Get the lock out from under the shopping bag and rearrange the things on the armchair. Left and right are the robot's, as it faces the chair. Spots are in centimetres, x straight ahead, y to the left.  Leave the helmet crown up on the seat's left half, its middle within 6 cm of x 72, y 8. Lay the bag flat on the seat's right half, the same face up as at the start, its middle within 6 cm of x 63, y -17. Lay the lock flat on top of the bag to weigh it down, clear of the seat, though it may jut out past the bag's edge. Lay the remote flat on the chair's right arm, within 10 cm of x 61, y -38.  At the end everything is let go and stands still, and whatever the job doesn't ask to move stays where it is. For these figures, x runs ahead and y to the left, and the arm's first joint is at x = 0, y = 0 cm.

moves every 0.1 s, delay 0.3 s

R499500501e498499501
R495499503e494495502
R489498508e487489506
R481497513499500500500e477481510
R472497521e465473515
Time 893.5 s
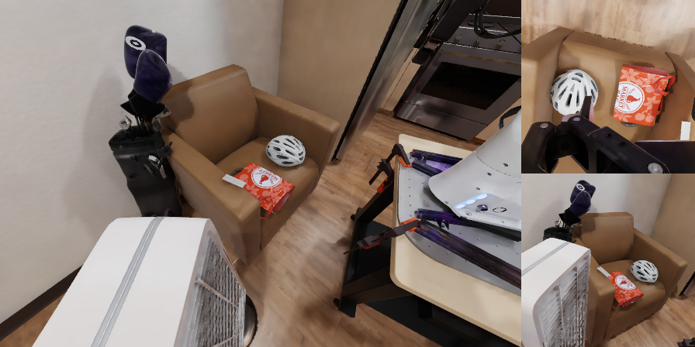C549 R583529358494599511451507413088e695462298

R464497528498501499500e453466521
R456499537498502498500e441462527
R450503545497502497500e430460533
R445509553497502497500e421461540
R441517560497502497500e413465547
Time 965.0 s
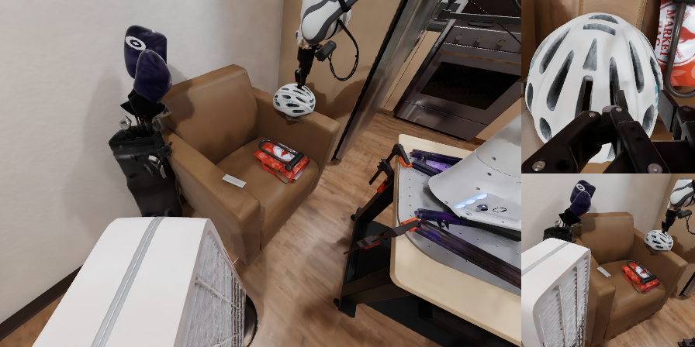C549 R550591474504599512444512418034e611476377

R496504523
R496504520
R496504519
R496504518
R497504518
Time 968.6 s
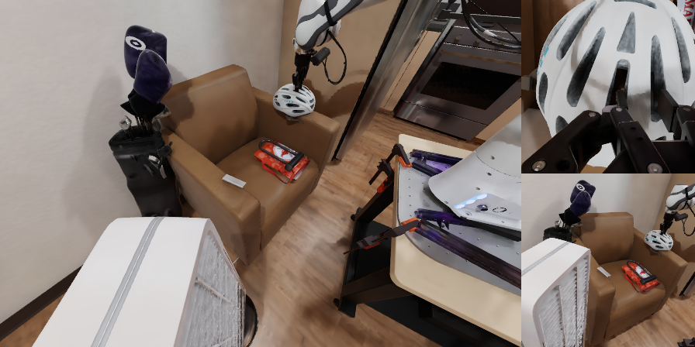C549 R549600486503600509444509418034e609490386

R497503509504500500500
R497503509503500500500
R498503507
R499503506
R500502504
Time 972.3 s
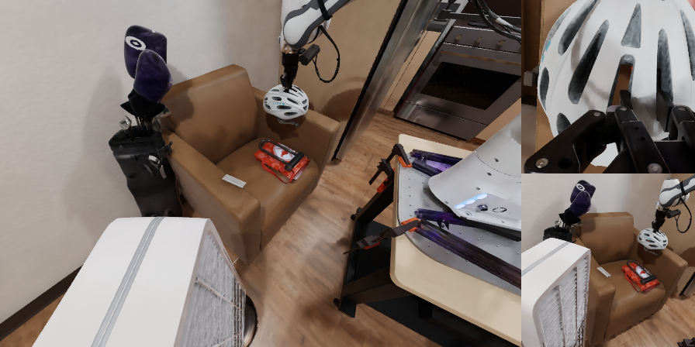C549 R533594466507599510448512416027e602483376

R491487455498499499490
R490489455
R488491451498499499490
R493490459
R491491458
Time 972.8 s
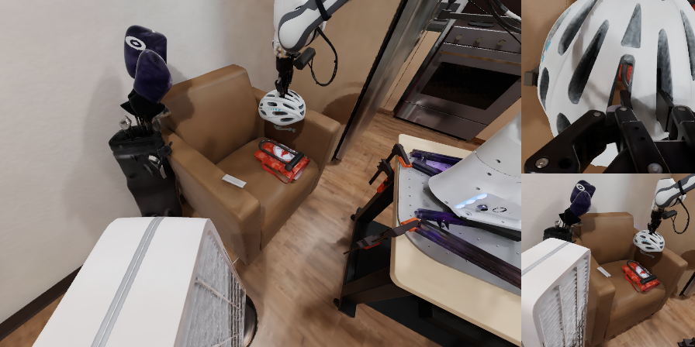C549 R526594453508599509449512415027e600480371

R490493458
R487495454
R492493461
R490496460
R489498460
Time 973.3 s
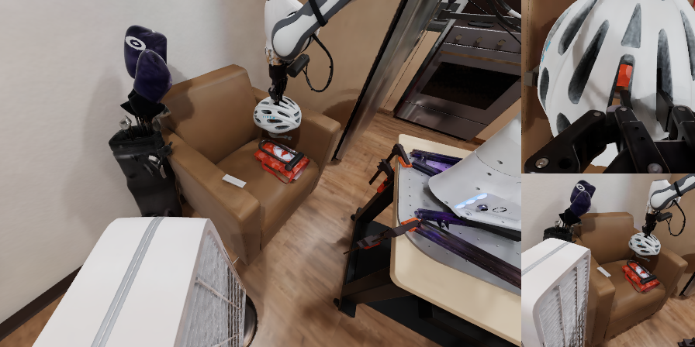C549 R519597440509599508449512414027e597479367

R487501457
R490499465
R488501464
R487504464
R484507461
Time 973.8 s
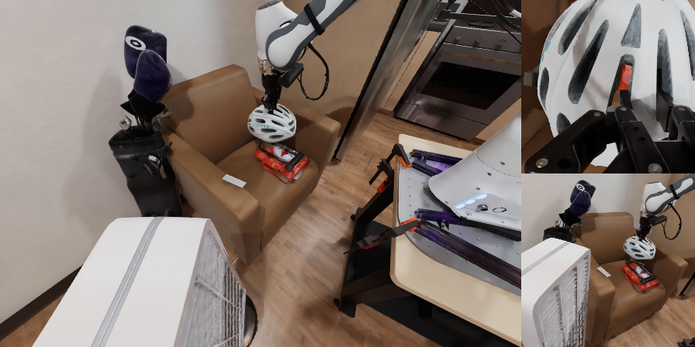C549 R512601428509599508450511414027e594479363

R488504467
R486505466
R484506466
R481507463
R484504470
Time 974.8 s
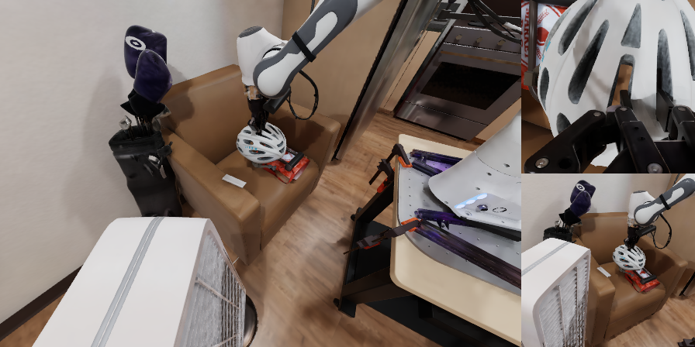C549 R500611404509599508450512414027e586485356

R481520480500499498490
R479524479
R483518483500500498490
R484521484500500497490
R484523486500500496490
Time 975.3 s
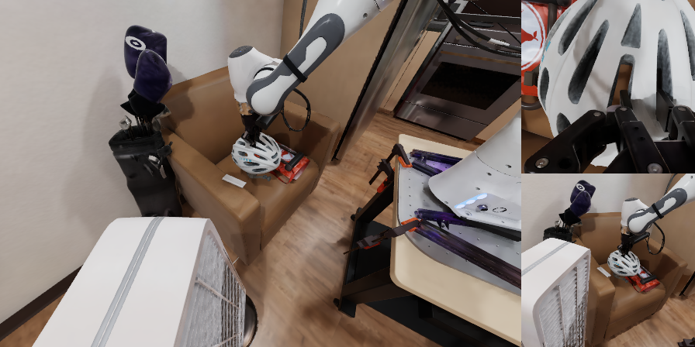C549 R493621396510599508450512414027e581492354

R483527485500500496490
R486520489500500496490
R488524490500500496490
R489526493500500496490
R491523495500500497490
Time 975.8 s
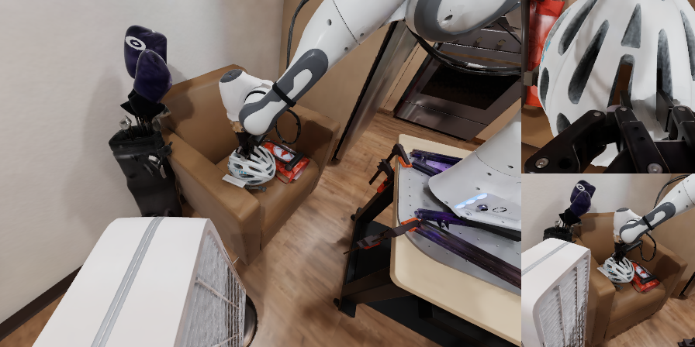C549 R488633389512599509451514414027e576504352

R493524497
R495521499
R496517501
R497511502
R497506502
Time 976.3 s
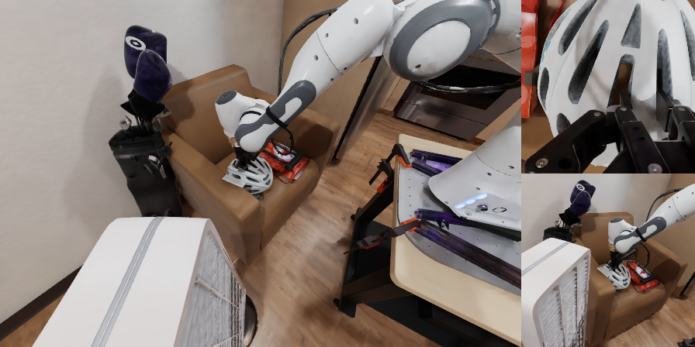C549 R485646386513599509452515414027e573517351

R497503502
R497500502
R498499501
R499497501
R500497501
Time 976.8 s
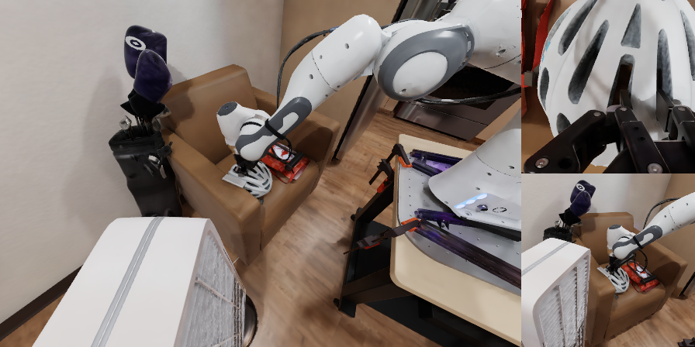C549 R484655386513599509451515414027e573525351

R500499501
hold
hold
R502499501
R502499501
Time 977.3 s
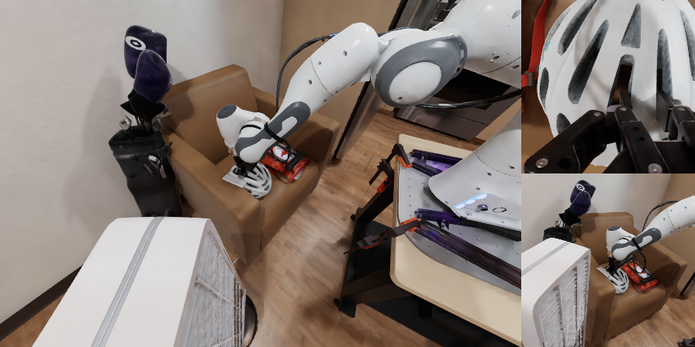C549 R484656386514599510451515414027e573528350

R502499501
R503499501
R503498501
R503498501
R503498501
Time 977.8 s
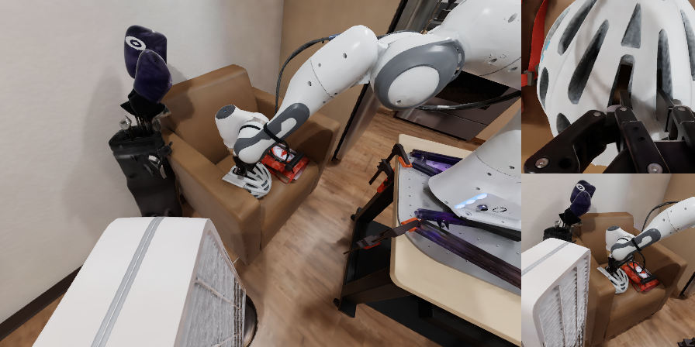C549 R483656386514599510451516414027e572530350

R503498501
R502498501
R502498501
R502498501
hold
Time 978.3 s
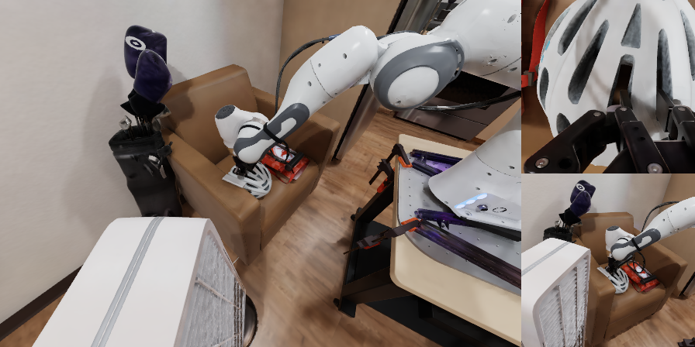C549 R483656386515598510451516414027e573530350

hold
hold
R500499499
R499499498
R499499497
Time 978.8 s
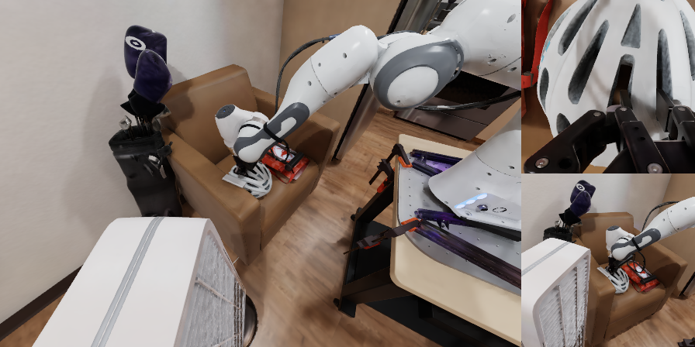C549 R484656386515598510452516414027e573530351

R499499497
R499499497499500500514
R499499497499500500506
R499499497499500500506
R498499497
R499500497
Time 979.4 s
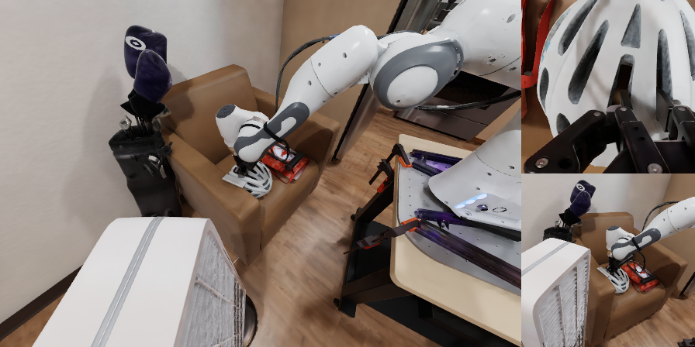C549 R484656387515598509452516414031e573530351

R499500497
R499500498
hold
hold
hold
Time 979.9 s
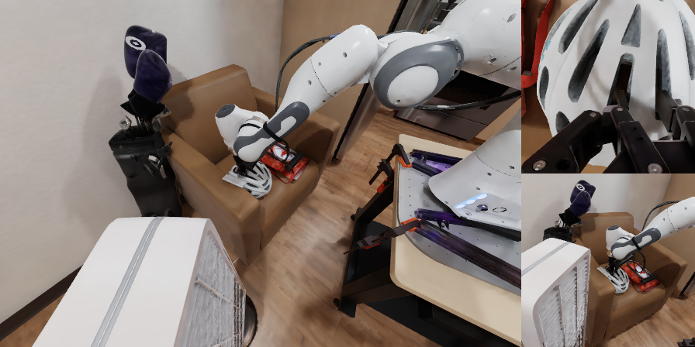C549 R484656386515598509452515414033e573529351

hold
R499494499
R498488499
R497477498
R496467497
R498454490500500500517
R500445483500500499517
R503439475501500498514
R506435470
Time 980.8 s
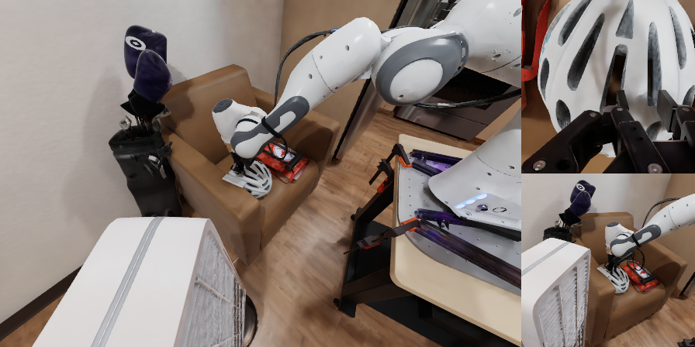C549 R481650386514599508451514414034e573526350

R507435466
R509436465501503498500
R508450462499502501500
R506464461497502504500
R506477463497501506500
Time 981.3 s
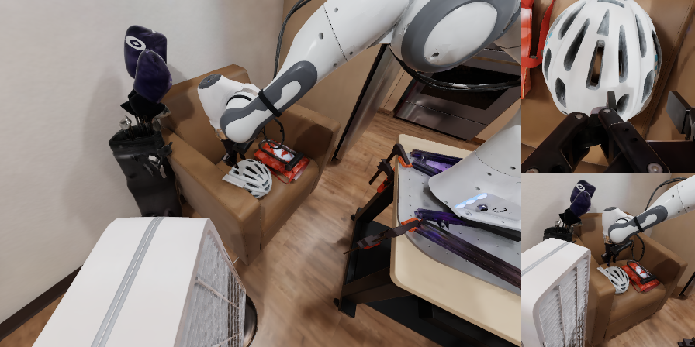C549 R477629377514599508453514413050e573510347

R506488475498502505500
R505495479499502506500
R503499482499502506500
R501501482499502506500
R501501483499502506500
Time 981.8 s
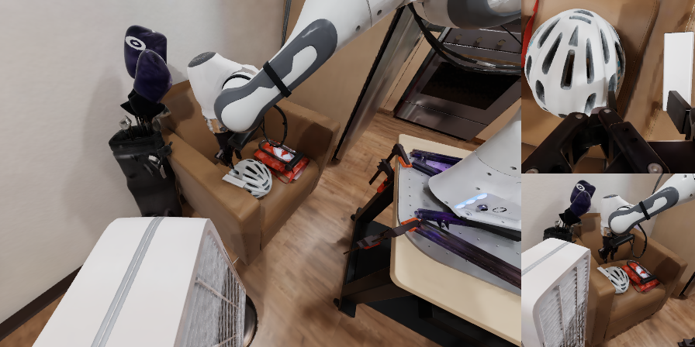C549 R476616363510599504454508411050e575497343

R501500486499502505500
R501499489499502505500
R501498491499502504500
R501498491500502504500
R501498492500502504500
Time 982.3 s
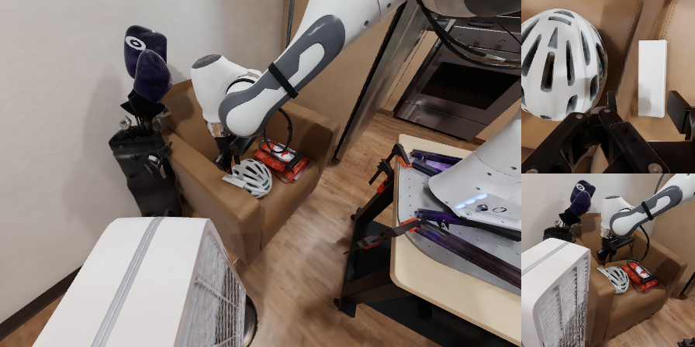C549 R475616357505600501455503411050e576495342

R501499493500502504500
R502499496500502503500
R503499498500502503500
R503499500501502502500
R503499501501502502500
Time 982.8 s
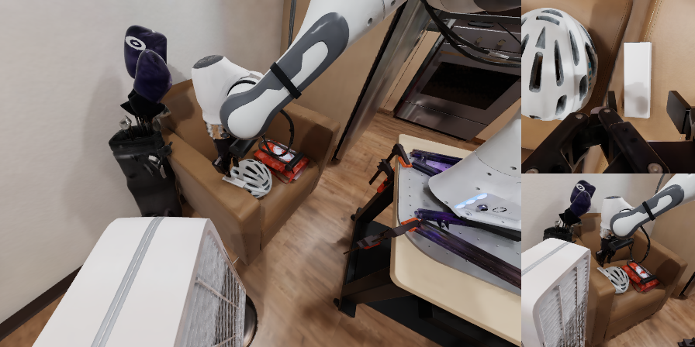C549 R474616353503600499456500410050e577493342

R503499501501502502500
R503500501501502502500
R503500501
R503499502
R502499503
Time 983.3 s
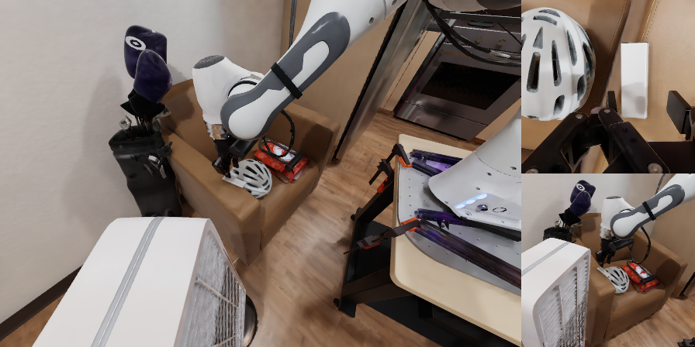C549 R474616353502600499456500410050e577493342

R501499503
R500500503
R500501502
R499501502
hold
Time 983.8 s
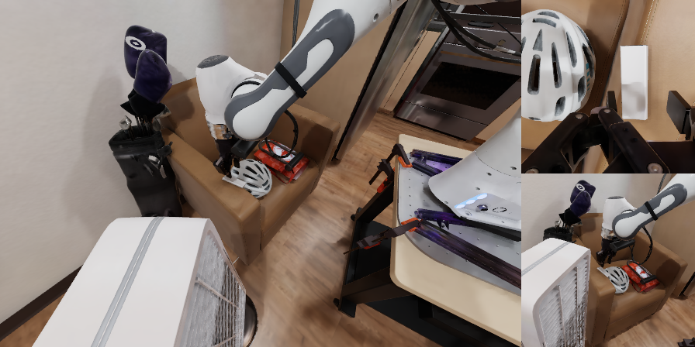C549 R475616352501600499454499411050e578491342

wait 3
R499510500500497500500
R499519499500495500500
R498520499500495500500
R498525498500494500500
R497525498500494501500
R495524498500494501500
R495521498500495501500
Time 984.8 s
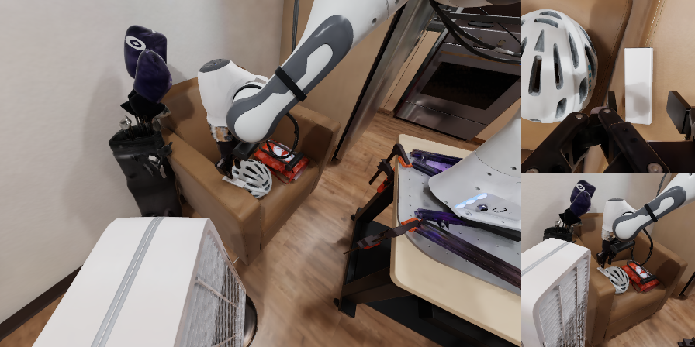C549 R475618353501600500455500411050e577492342

R495519498500496500500
R494517499499497500500
R493515499
R491515500
R491515500
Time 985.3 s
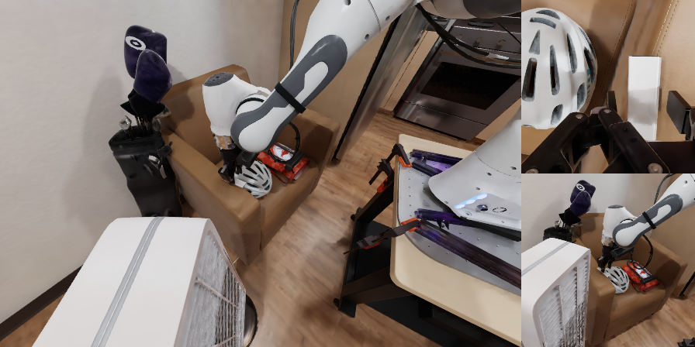C549 R476624353501600500458500409050e576495342

R491514500
R491511500
R491509500
R491507500
R491506500
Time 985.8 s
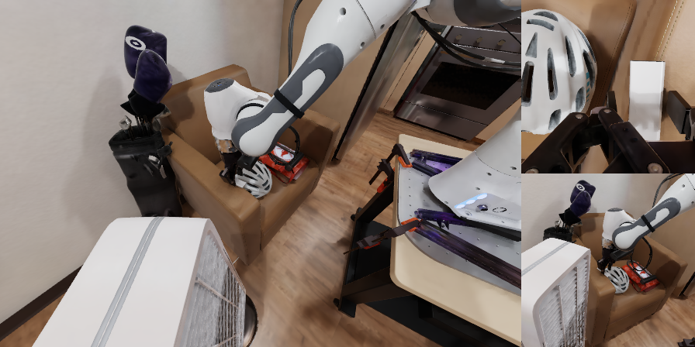C549 R477628353501600499458500409050e575497342

R492506500
R493506499
R495505499
R497503498
R499500498
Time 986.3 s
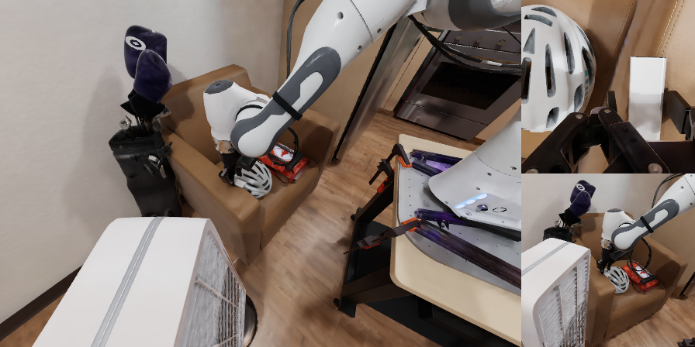C549 R475629353501600499459500409050e575499342

R501498498
R502498498
R503499499
R503499499
R503499499
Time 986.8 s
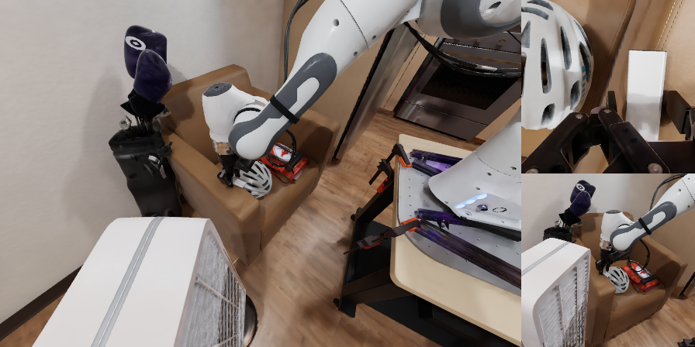C549 R474630353500600499460499408050e574501342

R503499499
R502499500
R502498500
R502498500
R501498500
R501498500500500500460
R501498500500500500460
R502499500500500500460
R502500501500501500463
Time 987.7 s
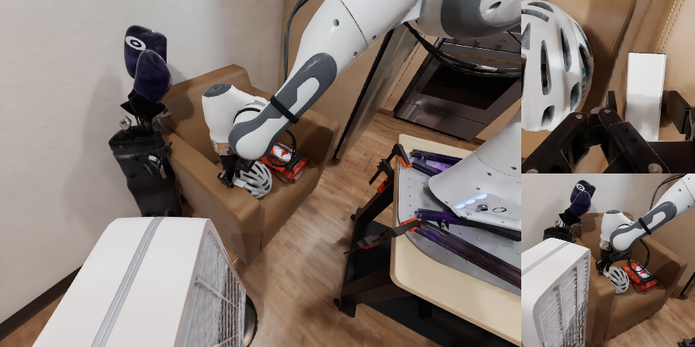C549 R474630352501600499460500408048e574501342

R502500502500501500469
R502500501500501500470
R502500501500500500470
R502500500
R502500500
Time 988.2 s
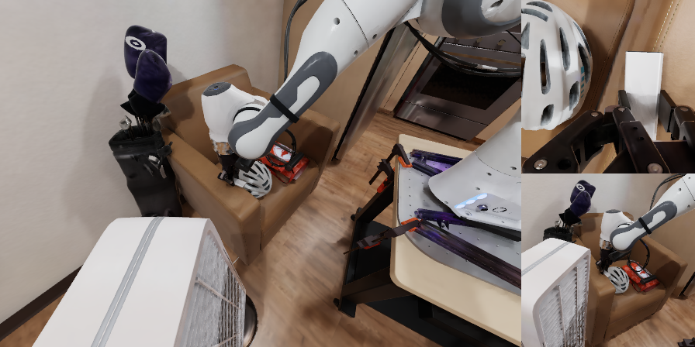C549 R474629352500600499460499408030e574501342

R502500500
R502500500
R502488500
R501475500
R500463500
R499455499
R500464498
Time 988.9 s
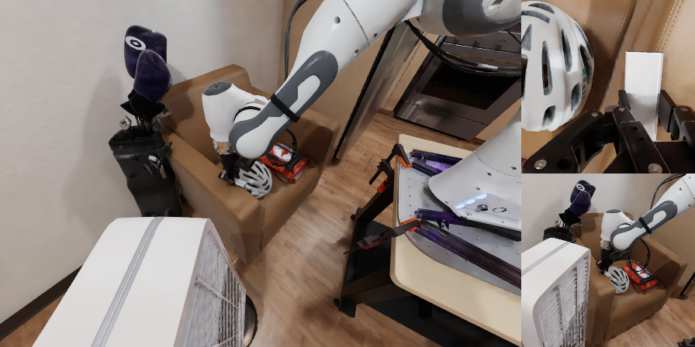C549 R475629353501600499460499408030e575500342

R501477497
R502490497
R502497497
R500499497
R498499499
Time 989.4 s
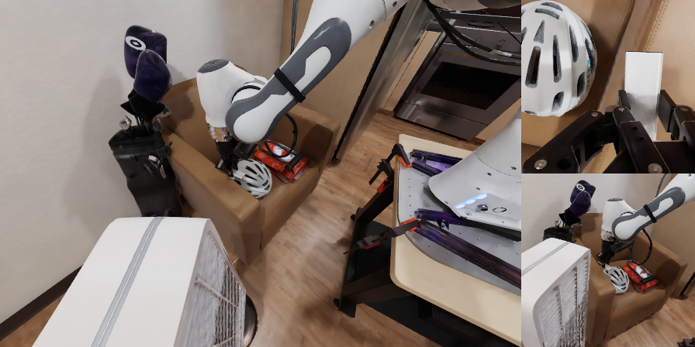C549 R474617353500600500460500408030e577493342

R497498500
R497498500
R498498501
R498499500
hold
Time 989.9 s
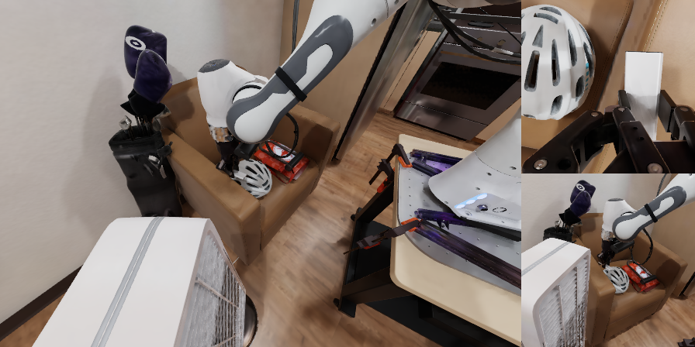C549 R475617352501600499460499408030e577492342

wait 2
R501501513500501500490e500501504
R508502547500503500490e503502515
R522504596500506499490e508503532
R543505650501509499490e515503550
R537504625501508499490e513503541
R557505646501509500490e519504549
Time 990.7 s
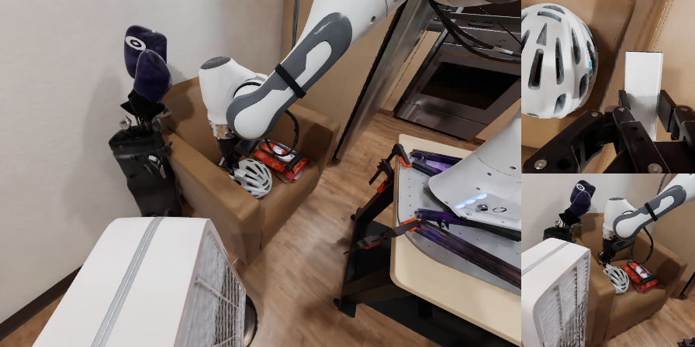C549 R476617358500600498459499409030e578492345

R579505659500511500490e526505554
R563505620501508500490e520505539
R589505638501510500490e528506547
R560505587501506500490e518506530
R586504605501508500490e526507535
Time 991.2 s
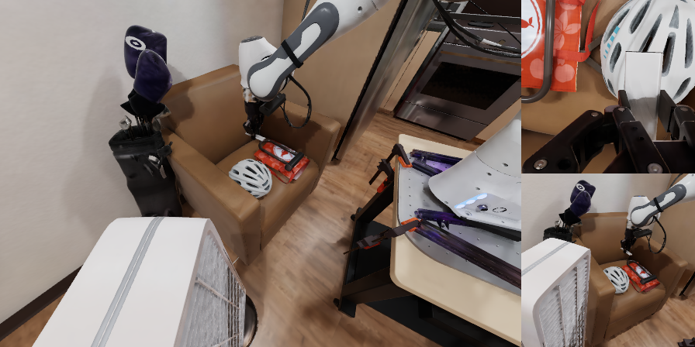C549 R497618413501600498448499415030e586492363

R608504614501509500490e533507539
R587504589502507500490e525507530
R597504588502507500490e530508532
R587504571502506500490e526508526
R568505554502505499490e519508519
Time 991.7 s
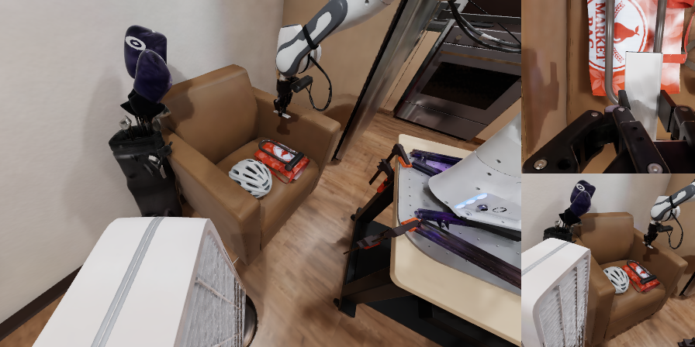C549 R531617456500600498438498422030e597492378

R540505534502503499490e510508512
R514506516
R497506506
R492506503
R493506504
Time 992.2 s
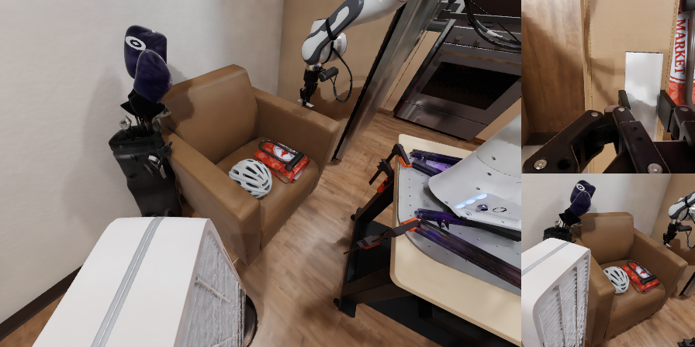C549 R562617479499600499432499427030e608492387

R495505505
R497505506
R499504506
R501502505
R501501504
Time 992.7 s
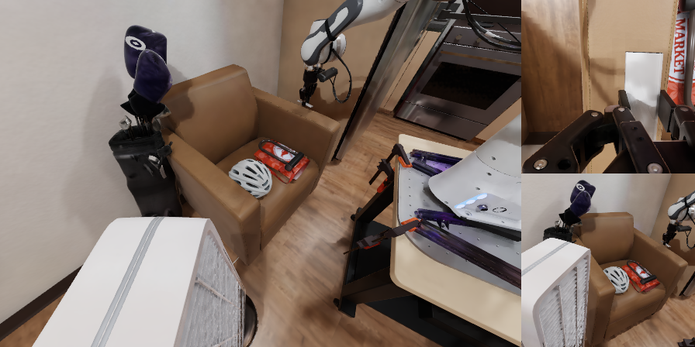C549 R561617479499600499433499426030e607493387

R500499502
hold
hold
hold
hold
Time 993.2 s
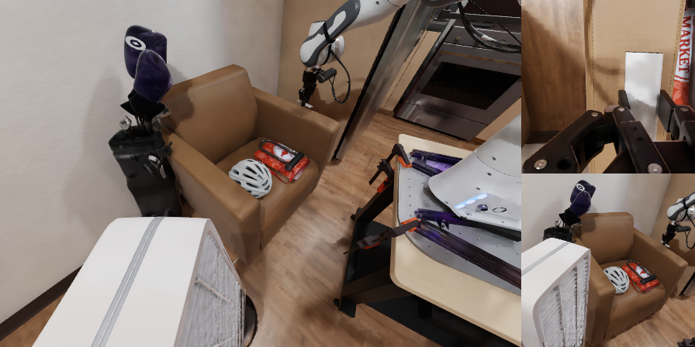C549 R561618481500600500433500426030e607494387

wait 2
R501508499
R501514499
R501519499
R500517500
R499515501
R498512502
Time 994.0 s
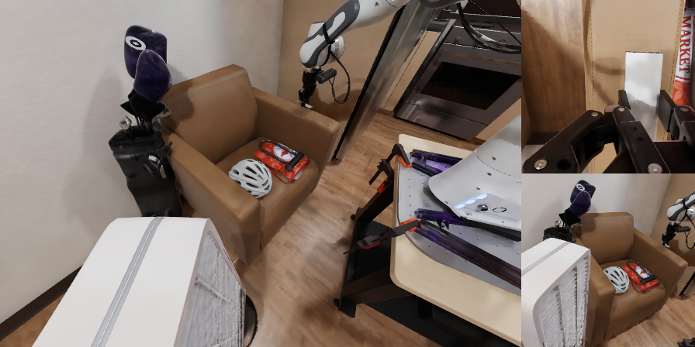C549 R561620480501600500432500426030e606495387

R497511503
R496511503
R496509503
R496509503
R496510503
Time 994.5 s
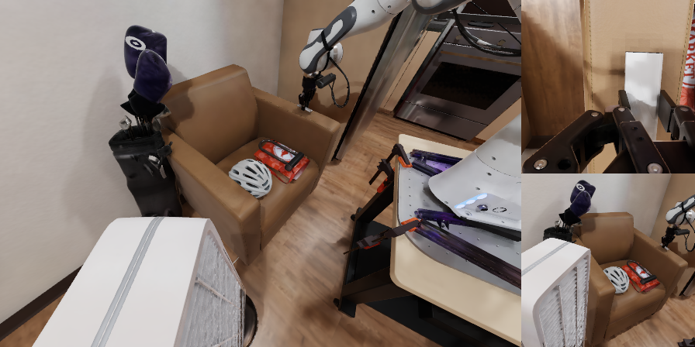C549 R562625480501600500432501427030e606497388

R496509502
R497507502
R496504502
R496504502
R497504502
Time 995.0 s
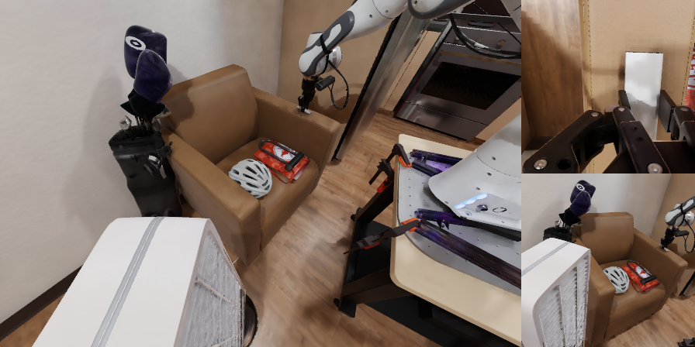C549 R562627480501600500432501426030e605499389

R497504502
R497504502
R497503502
R497503502
R497502502
R498502501
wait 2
R500500500500499500520
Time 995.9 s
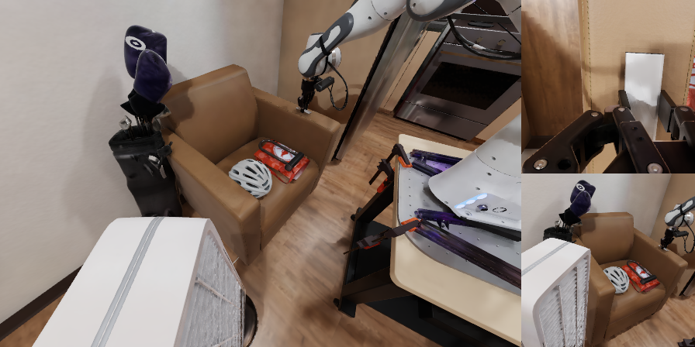C549 R561628480501600500432501427030e605500389

R500500499500499500520
R500500499500499500520
R501500499499499500513
R500500500500500500500
R500500500
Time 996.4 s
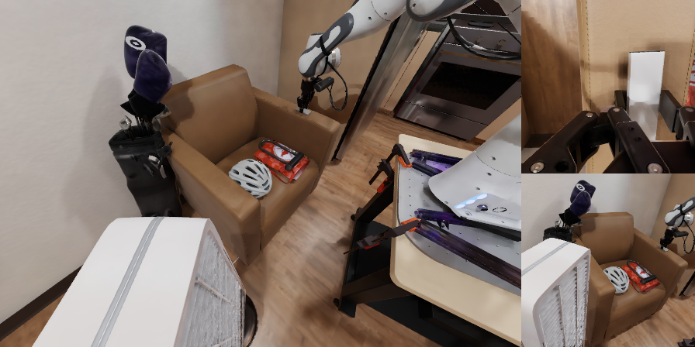C549 R560628481500600501432500427042e606501389

hold
hold
R502500498
R502500498
R503500498
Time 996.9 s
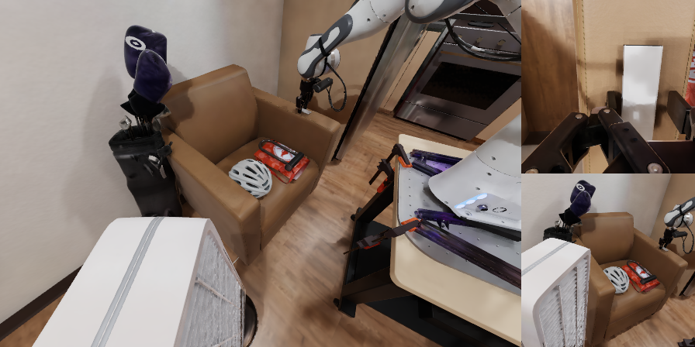C549 R559629481499600501432500426050e606501390

R503485497
R503470497
R505451494
R508432489
R514418481
R517433479498500498500
R522431473498500497500
R521452474498499496500
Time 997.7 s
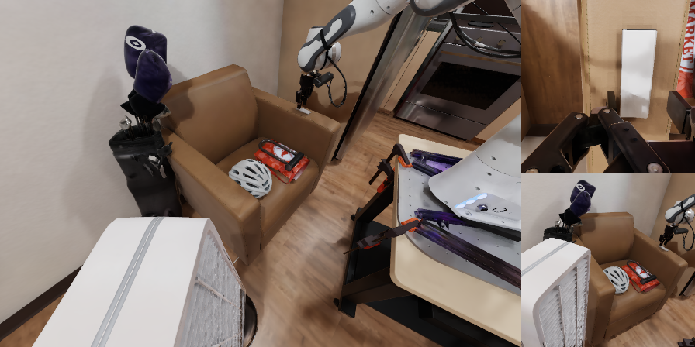C549 R557620483497600503432500427050e606497388

R520468476498499496500
R517481480498499496500
R516489484499499496500
R515491486499499496500
R514490488499499496500
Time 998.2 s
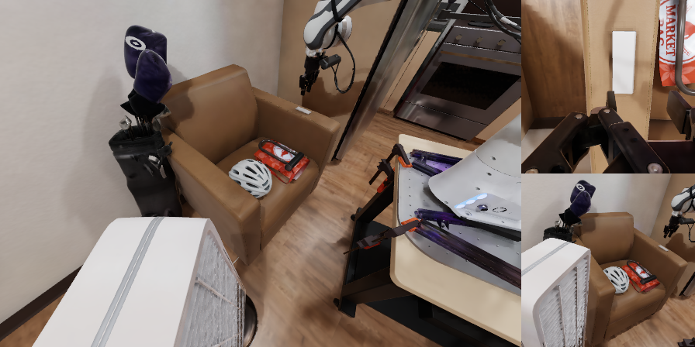C549 R559603480496600502431498427050e610484383

R511489490499499497500
R508491492
R505495494
R503499497
R501503499
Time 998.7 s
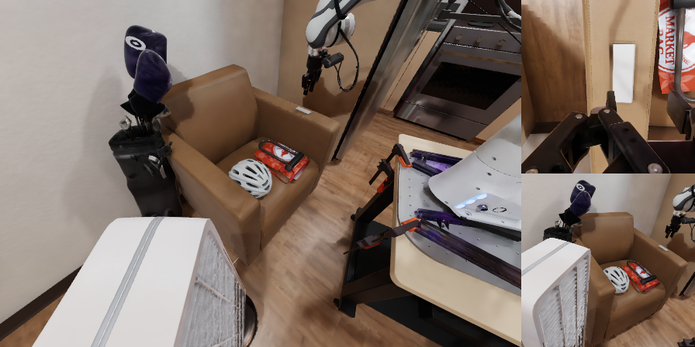C549 R561601477498600501432500427050e610481381

R500504501
R499503503
R498502503
R498502504
R498501504
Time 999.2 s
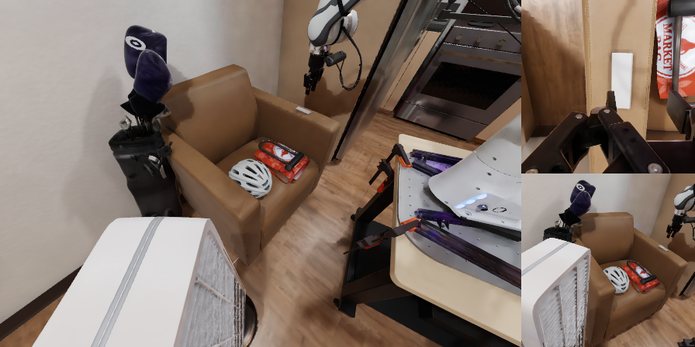C549 R563600475499600500432499427050e611479380

R498501504
R498501504
R498501504
R498502504
R498502503
R498502503
R499502502
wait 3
